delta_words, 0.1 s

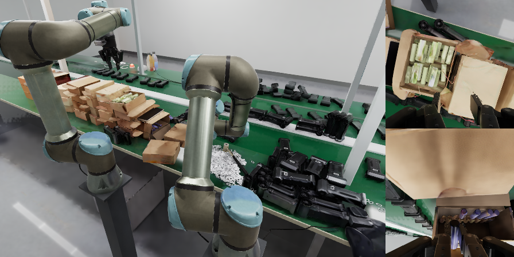R -104 593 1146, -74 48 47, -54 0 -84, 13. L -439 319 1252, 3 100 8, -96 1 27, 44. Camera 710, 0 49 87, 100 0 0

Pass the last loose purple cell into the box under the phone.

R left 10 down 15 away 6 tipright 1 close 13 L right 0 open 1
